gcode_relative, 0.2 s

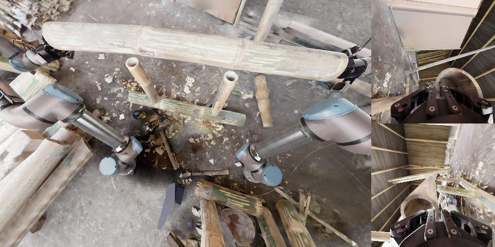R 453 -532 493, -20 98 2, 9 4 -99, 12. L 596 606 480, 31 -94 15, -10 13 99, 14. Camera 82 7 969, 25 3 -97, 5 -100 -2

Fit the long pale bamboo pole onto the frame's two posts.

T1 G91 G1 X-4.4 Y2.2 Z1.9 A0.2 B0.7 C0.3 S0.4
T2 G91 G1 X-4.2 Y2.2 Z1.9 A0.2 B0.7 C-0.2 S0.0
